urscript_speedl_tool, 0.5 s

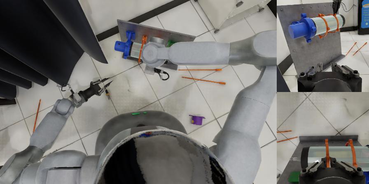R 82 904 356, 8 94 33, -97 0 23, 9. L -164 1025 265, 76 28 59, 58 11 -80, 23. Camera 1268, 0 98 18, 100 0 0

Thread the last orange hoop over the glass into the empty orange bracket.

speedl(in_tool([-0.005, 0.003, -0.003, 0.01, 0.04, 0.03]), a=5) # right
rq_move(255) # right
speedl(in_tool([0.000, 0.000, 0.000, 0.00, 0.00, 0.00]), a=5) # left
rq_move(194) # left
